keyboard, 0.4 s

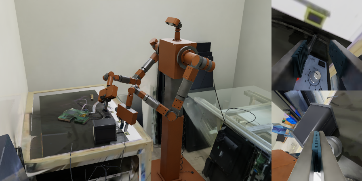R -216 716 1597, -10 64 -76, -72 48 50, 0. L -84 843 1537, -20 98 -1, 67 13 -73, 34. Camera 896, 0 34 94, 100 0 0

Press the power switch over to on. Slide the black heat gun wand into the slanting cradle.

R> d20 f2 w127 i5 q17 j11 z41 L> a4 f1 s18 i15 q43 j9 x34
